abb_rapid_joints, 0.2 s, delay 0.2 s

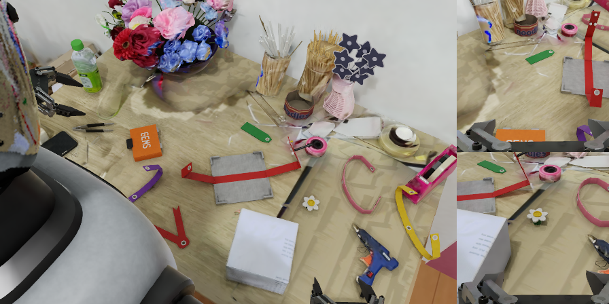R joints -131 60 70 133 25 -22 -39, 274 -300 139, 69 39 -61, 50 -86 1, 84. L joints 152 -42 -107 -123 -53 21 52, 306 365 261, 59 -53 -61, -66 -75 1, 96. Camera -14 -225 848, 50 31 -81, 52 -85 0
T_ROB_R: MoveAbsJ [-130.6,60.0,70.0,133.0,25.0,-22.0,-38.6], vmax, fine, tool0;
T_ROB_R: g_MoveTo 84.3;
T_ROB_L: MoveAbsJ [152.3,-42.3,-107.3,-123.2,-53.0,20.9,51.7], vmax, fine, tool0;
T_ROB_L: g_MoveTo 95.6;

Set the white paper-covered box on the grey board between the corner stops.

T_ROB_R: MoveAbsJ [-132.2,56.8,70.1,132.2,24.8,-20.4,-39.7], vmax, fine, tool0;
T_ROB_R: g_MoveTo 83.5;
T_ROB_L: MoveAbsJ [150.4,-39.3,-104.2,-123.5,-50.8,19.9,52.7], vmax, fine, tool0;
T_ROB_L: g_MoveTo 94.5;
